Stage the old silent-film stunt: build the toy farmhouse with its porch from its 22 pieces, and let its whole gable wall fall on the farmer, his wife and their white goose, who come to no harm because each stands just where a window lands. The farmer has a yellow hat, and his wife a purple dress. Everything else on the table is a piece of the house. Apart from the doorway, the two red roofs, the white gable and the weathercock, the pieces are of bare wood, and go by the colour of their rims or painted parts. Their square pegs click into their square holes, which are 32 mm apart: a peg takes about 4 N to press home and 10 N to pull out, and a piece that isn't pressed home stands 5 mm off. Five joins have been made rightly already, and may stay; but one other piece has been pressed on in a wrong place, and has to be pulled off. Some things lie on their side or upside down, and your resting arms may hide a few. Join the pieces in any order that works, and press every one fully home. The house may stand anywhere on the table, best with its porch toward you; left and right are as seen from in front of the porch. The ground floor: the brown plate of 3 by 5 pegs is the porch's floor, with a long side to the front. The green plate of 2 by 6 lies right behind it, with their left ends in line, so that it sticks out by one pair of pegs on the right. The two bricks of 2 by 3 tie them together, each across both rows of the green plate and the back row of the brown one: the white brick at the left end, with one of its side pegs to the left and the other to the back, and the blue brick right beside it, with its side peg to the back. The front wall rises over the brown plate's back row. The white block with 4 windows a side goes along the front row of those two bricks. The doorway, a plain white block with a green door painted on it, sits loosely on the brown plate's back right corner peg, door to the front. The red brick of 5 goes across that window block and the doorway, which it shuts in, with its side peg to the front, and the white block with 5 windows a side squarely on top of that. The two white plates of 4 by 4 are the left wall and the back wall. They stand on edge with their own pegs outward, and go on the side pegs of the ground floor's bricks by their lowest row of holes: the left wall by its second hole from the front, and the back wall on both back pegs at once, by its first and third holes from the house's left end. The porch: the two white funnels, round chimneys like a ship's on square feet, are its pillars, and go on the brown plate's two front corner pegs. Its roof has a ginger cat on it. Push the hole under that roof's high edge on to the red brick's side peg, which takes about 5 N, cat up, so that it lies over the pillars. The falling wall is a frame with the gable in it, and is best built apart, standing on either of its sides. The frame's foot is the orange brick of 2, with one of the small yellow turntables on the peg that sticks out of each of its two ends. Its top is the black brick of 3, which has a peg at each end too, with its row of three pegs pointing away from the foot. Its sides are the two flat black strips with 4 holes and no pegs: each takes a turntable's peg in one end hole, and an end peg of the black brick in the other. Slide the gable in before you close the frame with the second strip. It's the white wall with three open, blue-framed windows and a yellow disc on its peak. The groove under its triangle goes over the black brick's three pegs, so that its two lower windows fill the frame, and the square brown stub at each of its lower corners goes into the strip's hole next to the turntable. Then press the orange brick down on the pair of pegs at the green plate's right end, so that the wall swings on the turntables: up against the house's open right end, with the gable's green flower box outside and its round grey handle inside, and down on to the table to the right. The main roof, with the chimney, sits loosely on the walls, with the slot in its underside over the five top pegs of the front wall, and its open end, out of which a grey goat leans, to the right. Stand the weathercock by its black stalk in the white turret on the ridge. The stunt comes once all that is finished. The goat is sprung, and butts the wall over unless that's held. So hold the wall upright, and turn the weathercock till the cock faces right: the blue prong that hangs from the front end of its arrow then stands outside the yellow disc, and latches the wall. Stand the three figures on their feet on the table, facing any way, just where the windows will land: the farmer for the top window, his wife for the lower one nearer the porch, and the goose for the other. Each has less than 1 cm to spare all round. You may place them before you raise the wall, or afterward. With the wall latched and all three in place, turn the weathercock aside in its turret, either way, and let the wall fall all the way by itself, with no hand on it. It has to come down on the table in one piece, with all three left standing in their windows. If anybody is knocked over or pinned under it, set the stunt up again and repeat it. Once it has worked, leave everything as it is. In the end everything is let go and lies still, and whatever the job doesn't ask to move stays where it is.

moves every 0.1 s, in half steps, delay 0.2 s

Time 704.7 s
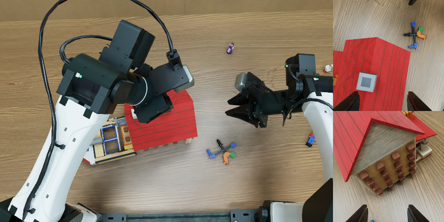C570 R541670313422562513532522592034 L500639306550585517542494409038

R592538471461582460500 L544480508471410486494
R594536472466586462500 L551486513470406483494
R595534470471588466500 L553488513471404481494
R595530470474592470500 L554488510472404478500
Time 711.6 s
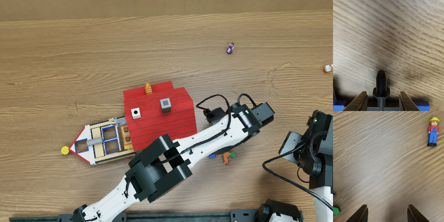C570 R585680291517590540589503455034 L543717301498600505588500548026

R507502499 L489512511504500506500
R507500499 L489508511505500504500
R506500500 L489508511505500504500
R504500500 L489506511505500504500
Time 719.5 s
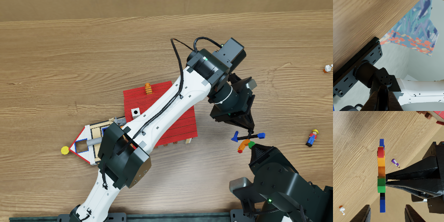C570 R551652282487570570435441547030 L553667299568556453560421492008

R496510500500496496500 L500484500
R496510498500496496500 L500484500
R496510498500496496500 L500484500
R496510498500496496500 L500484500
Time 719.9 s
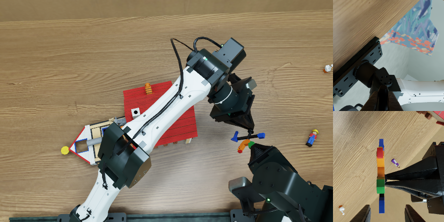C570 R551652282487570570434441547029 L553667299568556453560421492008

R496512498498496495500 L500484500
R494512498498496495500 L500486500
R494512498498496495500 L498490499
R494512498498496495500 L498490499
R496510498500496496500 L498490499
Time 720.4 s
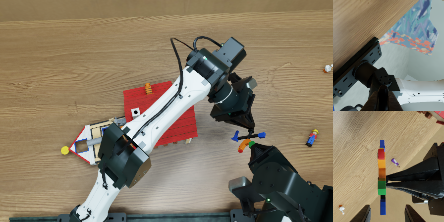C570 R551652282487570570434441547029 L553666299568556453560420492008

R496510498499496497500 L499490497
R498508499 L499490497
R498508499 L498490499
R496508498 L498490499
R497508497 L498490499
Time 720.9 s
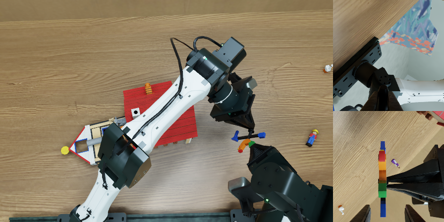C570 R550653282487571570434442547029 L553666299568556453560420492008

R499506497 L498490499
R499506497 L498490499
R498506499 L499490497
R498506499 L499492497
R499506497 L501494498
R497506497
R499506497
R499506497
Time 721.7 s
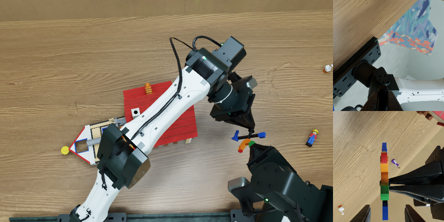C570 R550653282487571570434442547029 L553665299568556453560420492008

R497514501495496496500
R494520504493494497500
R492532514491494496500
R489538517492492494500
R489534511492488494500
R491532507492488494500
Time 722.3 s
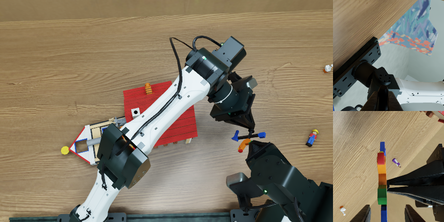C570 R550655285489571570435441549029 L553665299568556453560420492008

R490530509493488495500
R490530509495488496500
R489526506495490496500
R490522502494490498500
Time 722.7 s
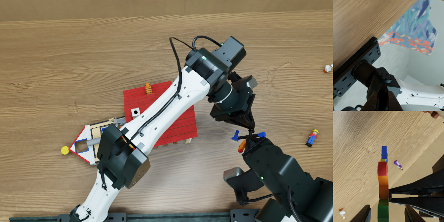C570 R550658287489572569434443549029 L553665299569556453560420491008

R492520503496492498500
R493524506494492498500
R493520501494492498500
R494514500496494498500
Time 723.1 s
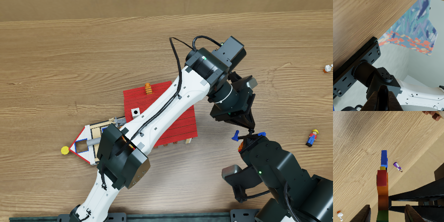C570 R549660289488572569434443548029 L553665299569556453559420491008

R494510500499496497500
R496510498
R498508499
R498508499
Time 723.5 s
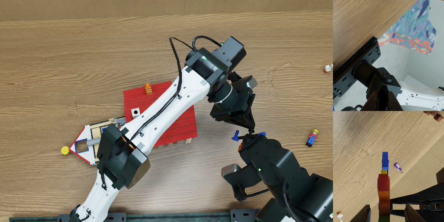C570 R549661290489572568433443548029 L553665299569556453560420492008

R496508498
R496508498
R496508498
R496508498
R496508498
R498506499
R498506499
R498506499
R498506499
R498506499
R498506499
R498504499
R498502499
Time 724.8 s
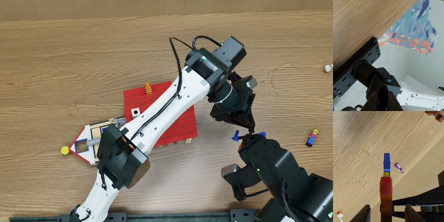C570 R549662290489572568433444549029 L553665299569556453560420492008

R498502499
R498502499
R498502499
hold
R498502499
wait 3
R498502499499500502471
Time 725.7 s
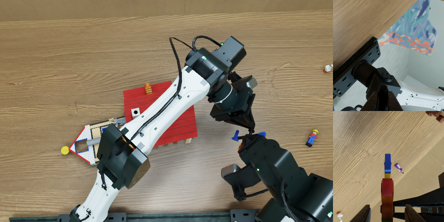C570 R549662290489572568432444548029 L553665299569556453560420492008

R498502499499500502471
R498500499499500502492
R498500499499500502494
R498500499499500502494
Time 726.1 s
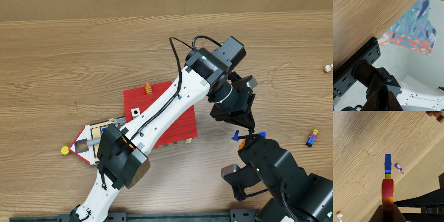C570 R549662290489572568432444548008 L553665299569556453560420492008

R498500499499500502494
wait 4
L500500500500500500518
L500500500500500500518
L500500500500500500513
L499500502
L500500500
hold
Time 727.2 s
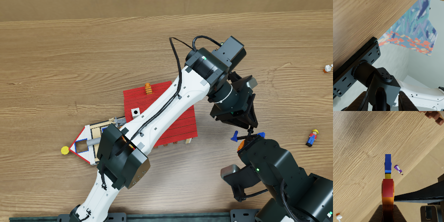C570 R548662289488573568432444548008 L553665299569556453560420492024

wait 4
R502492496503498503494 L496486505503500499500
R503486493506496507494 L491472507504500495500
R503486493506494507494 L479466515
R502492494505494504494 L464470524
R497504501499498497494 L447464539506500496500
R496512505497500492494 L438472550508500492500
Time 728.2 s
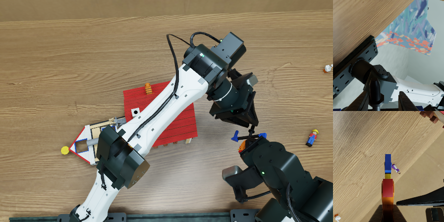C570 R549660289485571569434441546008 L551659299569556454559420491024

R498512506497502492494 L425474549514498488500
R500508504498502495494 L413472546517496485500
R494480500500500504494 L399464540525494482500
R486458496500498511494 L392444535534494475500
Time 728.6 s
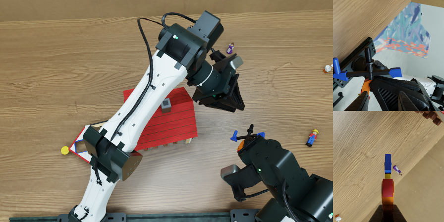C570 R548662289487572568433443548008 L540649306574555461555418488024

R476432501497502518494 L388444525541494474500
R466414503496506526494 L388458520542494477500
R453400509492512536494 L384474508543492481500
R443392511487514540494 L384480503544492482500
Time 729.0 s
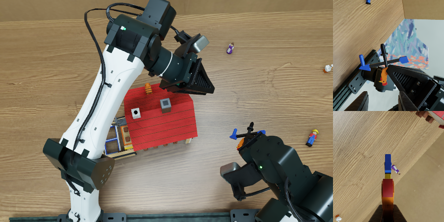C570 R547658290486573567435442549008 L523640312581552475548415478024

R427398513484520550494 L384486488547490485500
R418410515479522556494 L385492480553490487500
R404432518471528564494 L387504466558490492500
R393444522469530569494 L390514458561488493500
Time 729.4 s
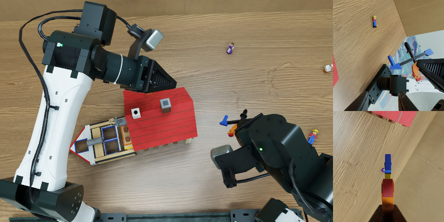C570 R538640294478573565453434558008 L500633312588548498543419459024

R383462520461534573494 L398532449565486499500
R377472520456534575494 L405544441566484504500
R375474515453536576494 L419562436567484511500
R374480510448536572494 L427576437571482517500
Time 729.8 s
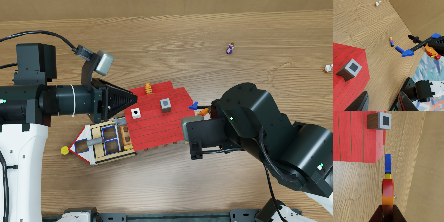C570 R520635301466575557484435575008 L480633304587542526548437439024

R373486508443536569494 L440594442568482524500
R372490510441536569494 L448604448566480528500
R377500505441532562494 L461600460557484528500
R384508502441530558494 L469594470549486527500
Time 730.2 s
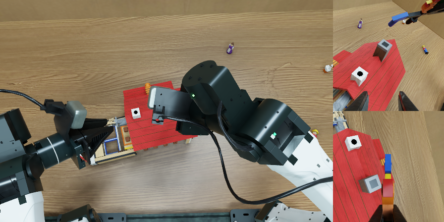C570 R500635306452573548519456587008 L467644292576534555564470429024

R407532494445524542494 L479570483536494522500
R427554489451520529494 L487556490524496514500
R459532479467510523494 L491538501509502504500
R483512473482504518494 L491530507498502495500
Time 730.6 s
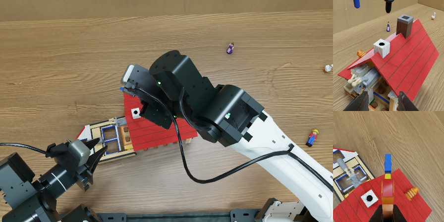C570 R484640309440571538542487590008 L462656286564529571574500433024

R495494476492500514494 L492522510493502491500
R498484478496498509494 L494522508491502490500
R496494488498500504494 L496520505493502491500
R494512500499502497494 L497520503493502491500
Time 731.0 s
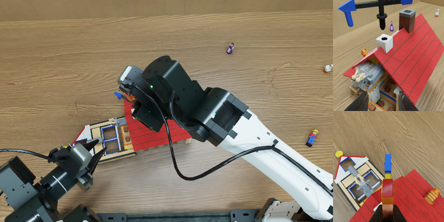C570 R480646309438571534548499588008 L461658286563528572574505433024

R494512500 L497520503491502490500
R494510498 L497520503491502490500
R494508498 L496520505491500490500
R495506496 L498518504491500490500
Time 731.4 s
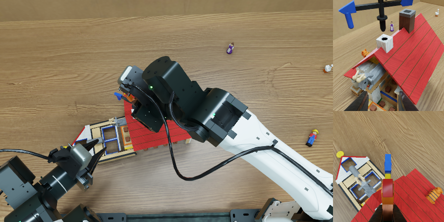C570 R480647309438571534548501588008 L461658286564527572574506433024

R495506496 L498520504489500489500
R495506496 L499520502489500489500
R495506496 L499520502491500490500
R495506496 L499520502491500490500
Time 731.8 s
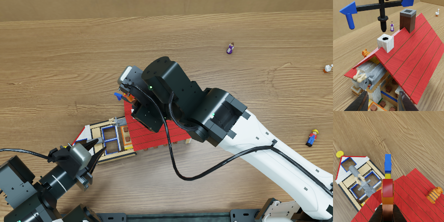C570 R480647309438571534549501587008 L461659287564527572574506433024

R496504498 L499518502491500490500
L499518502491500490500
L498518504491500490500
L498518504491502490500
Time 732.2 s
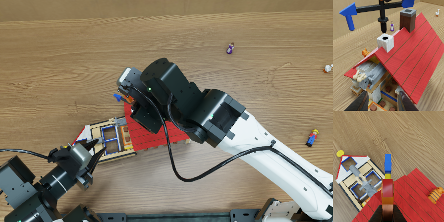C570 R480648308439571534548500588008 L461659287564527572574506433024

L499518502489502489500
L499518502489502489500
L499518502491502490500
L499518502491500490500
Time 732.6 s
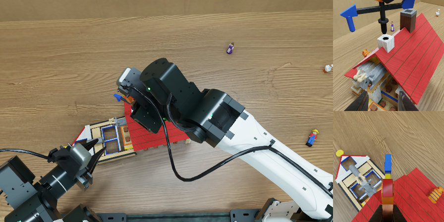C570 R480648308439572534548500588008 L460659287563527572574506433024

L499518502491500490500
L499518502491500490500
L499518502491500490500
L499518502491502490500
L499518502491502490500
L498518504491500490500
L498518504491500490500
L499518502489500489500
L499518502489500489500
L499518502489502489500
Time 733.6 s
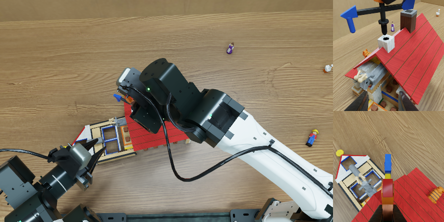C570 R479648308439572534548500588008 L460659287563527572574507433024

R502504501 L499518502489502489500
R504510502 L499518502489502489500
R504510502 L499518502491502490500
R505512498 L499516502491500490500
R505506498 L499516502491500490500
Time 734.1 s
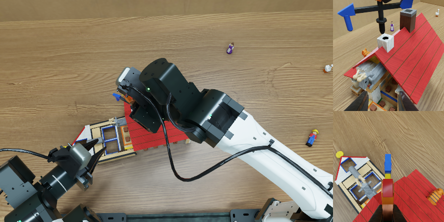C570 R479648308438571534548500588008 L460659287564527572574506433024

R505506498 L499516502491500490500
R505506498 L499518502491502490500
R505506498 L499518502491502490500
R505506498 L499518502491500490500
R505506498 L499516502491500490500
R505502498 L499518502491500490500
R504498500 L499518502491500490500
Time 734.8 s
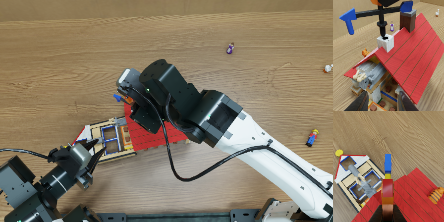C570 R479649308439572534548500588008 L461659287564527572574506433024

R504498500 L499518502491500490500
R504498500 L499518502491500490500
R504498500 L499518502491502490500
R504498500 L498518504491502490500
R504498500 L498518504491500490500
R504496500 L498518504491500490500
R504496500 L499518502489500489500
R504494500 L499518502489500489500
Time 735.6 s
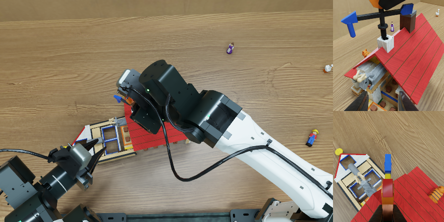C570 R479650308439572533548500588008 L460659287564527572574506433024

R504494500 L499518502489502489500
R504494500 L499518502489502489500
R504494500 L499518502491502490500
R504494500 L499518502491502490500
R504494500 L499518502491502490500
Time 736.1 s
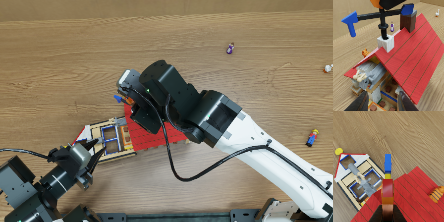C570 R479650308439572533548500588008 L460659287564527572574506433024

R504494500 L499518502491500490500
R503494499 L499518502491500490500
R505490498503502503494 L499518502489500489500
R506488496 L499518502491500490500
R506486496 L499518502491500490500
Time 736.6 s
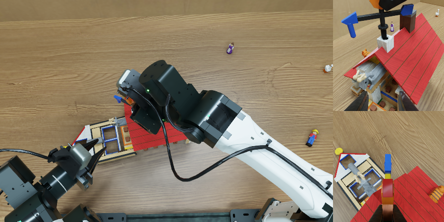C570 R479650308439572533548500588008 L461659287564527572574506433024

R505486498 L499518502491500490500
R502492501 L499518502491502490500
R501494503 L499518502491502490500
R502494501 L498514504490500492500
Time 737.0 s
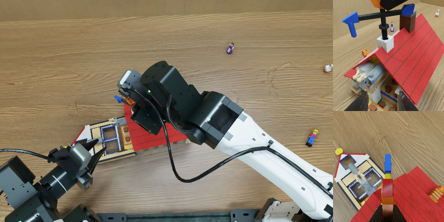C570 R480650308439572534548500588008 L461659287564527572574506433024

R502496501 L497514501492500492500
R502496501 L497514501492500492500
R502494501 L499514502492500492500
R503494499 L498512504494500493500
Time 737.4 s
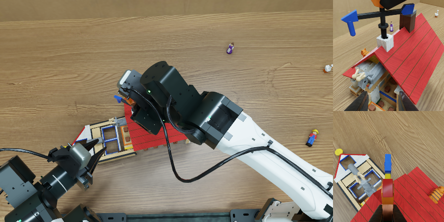C570 R479650308439571534548500588008 L461659287564527572574504433024

R503494499 L497514503492500492500
R503494499 L499512502492500492500
R502492501 L499512502492502492500
R502492501 L499512502492502492500
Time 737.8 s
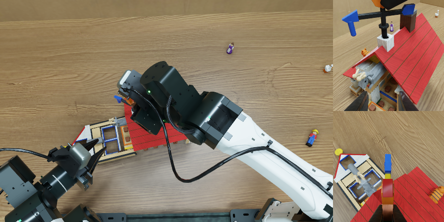C570 R479650308439572534548500588008 L460659287564527572574504433024

R502492501 L499512502492500492500
R502492501 L499512502493500495500
R502492501 L500512500493500495500
R502492501 L499512502493500495500
R502492501 L497512501493500495500
R500494500 L497512501493500495500
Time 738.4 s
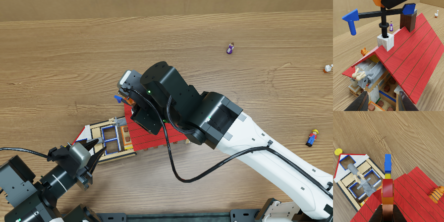C570 R480650308439571534548500588008 L460660287564527572574503433024

L499512502493500495500
L499510502495502496500
L499512502493500495500
L497512501495500496500
L497512501493500495500
L500512500493502495500
L500510500493502495500
L499510502495500496500
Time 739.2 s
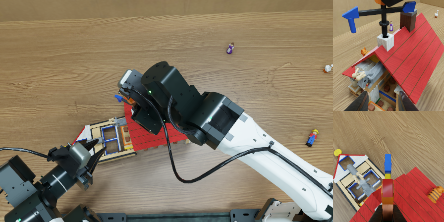C570 R480650308439571535549499587008 L460660287564527572574503433024

L497510503495500496500
L497510503495500496500
L499510502493500495500
L499510502494500493500
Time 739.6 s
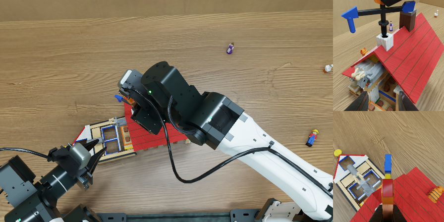C570 R480650308439571535549500587008 L461660287564527572574504433024

L499510502494500493500
R500498500498498499494 L499510502493500495500
L499510502493500495500
L497510501495500496500
L497510501495500496500
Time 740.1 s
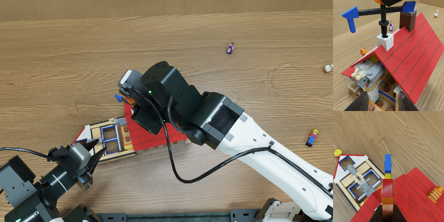C570 R480650308439571535549500587008 L460660287564527572574503433025

L499510502495502496500
L499510502495502496500
L499510502495500496500
R498504499 L499510502495500496500
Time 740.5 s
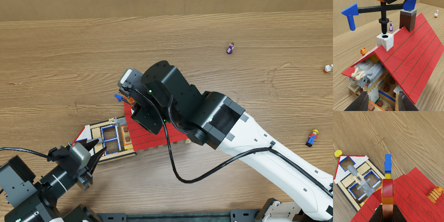C570 R480649308439571535549500587008 L460660287564527572574503433025

R498506499 L499510502493500495500
R497506501 L497512501493500495500
R497506501 L497512501493500495500
R498506499 L499512502493500495500
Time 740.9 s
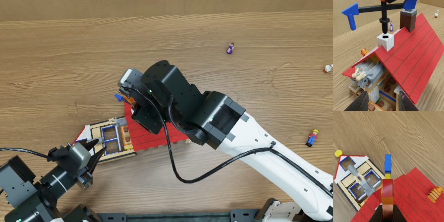C570 R480649308439571535549500587008 L460660287564527572574503433025

R496506498 L499512502493502495500
R498506499 L499512502493500495500
R497506501 L497512501493500495500
R497506501 L497512501493500495500
R497506501 L499512502493500495500
R498506499 L499510502495502496500
R497506501 L497512501493500495500
R498506499 L497512501493500495500
R498506499 L499512502493502495500
R497506501 L499510502495500496500
R497506501 L499510502493500495500
R498506499 L497510501493500495500
R498506499 L497512501493500495500
R498508499 L499512502493502495500
R498508499 L497510503495500496500
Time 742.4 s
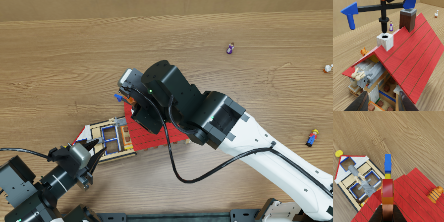C570 R480648308439571535549500587008 L461660287564527572574503433025

R498506499 L497510503495500496500
R497508501 L498510504495500496500
R497508501 L498510504493500495500
R497508501 L499512502493500495500
R497506501 L497512501493500495500
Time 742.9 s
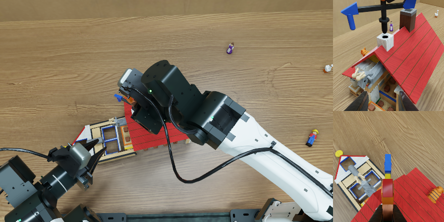C570 R480648308439571535549500587008 L460659287564527572574504433025

R497508501 L497512501493500495500
R498506499 L497512501493500495500
R498512499 L500512500493502495500
R497516501 L499512502493502495500
R497518501 L499512502495502496500
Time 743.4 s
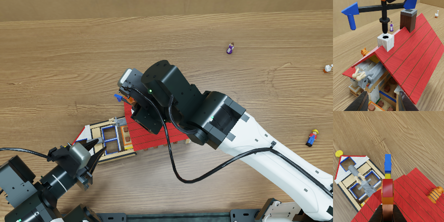C570 R480648308439571534549500587008 L460660287564527572574503433025

R498522499 L499512502493500495500
R498526499 L499512502493500495500
R501532498 L497512501493500495500
R501536498 L497512501493500495500
